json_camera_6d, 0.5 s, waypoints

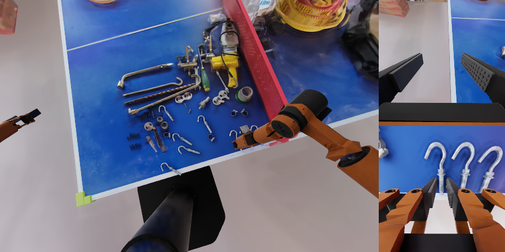R 209 74 622, 5 22 97, 96 -29 2, 19. L -601 -42 562, -16 -50 85, 95 -31 -1, 72. Base. Camera 651, -5 -23 -97
{"right": {"position": [0.209, 0.074, 0.622], "rotation": [-0.283, -0.931, 0.229, 0.958, -0.287, 0.018], "gripper": 0.019}, "left": {"position": [-0.601, -0.042, 0.562], "rotation": [-0.270, -0.809, -0.522, 0.950, -0.313, -0.006], "gripper": 0.072}, "base": [0.000, 0.000, 0.000]}

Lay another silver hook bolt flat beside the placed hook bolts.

{"right": {"position": [0.204, 0.067, 0.592], "rotation": [-0.291, -0.930, 0.227, 0.956, -0.294, 0.022], "gripper": 0.026}, "left": {"position": [-0.601, -0.042, 0.562], "rotation": [-0.270, -0.808, -0.523, 0.950, -0.313, -0.007], "gripper": 0.072}, "base": [0.000, 0.000, 0.000]}
